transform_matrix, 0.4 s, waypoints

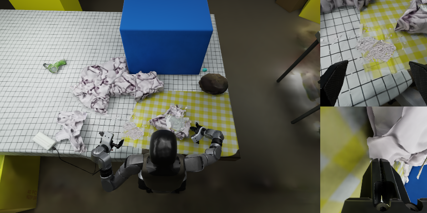R 297 -194 19, 46 63 -62, 38 49 78, 0. L 164 274 188, 74 -34 -58, -39 -92 5, 82. Camera -161 19 1190, 47 1 -88, 2 -100 1
right matrix: -0.800 0.380 0.465 0.297 0.600 0.491 0.632 -0.194 0.012 0.784 -0.620 0.019; gripper: 0.000
left matrix: 0.551 -0.392 0.737 0.164 -0.194 -0.919 -0.345 0.274 0.812 0.047 -0.582 0.188; gripper: 0.082

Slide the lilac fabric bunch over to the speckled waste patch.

right matrix: -0.858 0.235 0.458 0.300 0.506 0.546 0.668 -0.205 -0.093 0.804 -0.587 0.023; gripper: 0.018
left matrix: 0.551 -0.392 0.737 0.164 -0.194 -0.919 -0.344 0.274 0.812 0.047 -0.582 0.188
